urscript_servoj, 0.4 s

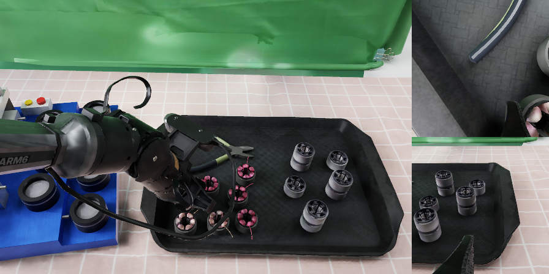R joints 0 -3 2 4 22 -3, 174 -293 138, 95 2 -31, 3 -100 0, 100. L joints -36 108 -63 0 25 -1, 341 52 33, 32 -23 -92, -58 -81 0, 35. Camera 17 28 521, 68 -2 -73, 0 -100 2
servoj([-0.0070, -0.0453, 0.0430, 0.0639, 0.3878, -0.0505]) # right
rq_move(0) # right
servoj([-0.6296, 1.8862, -1.0957, 0.0029, 0.4387, -0.0128]) # left
rq_move(164) # left

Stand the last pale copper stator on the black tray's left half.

servoj([-0.6272, 1.9054, -1.0857, -0.0080, 0.3857, 0.0068]) # left
rq_move(113) # left
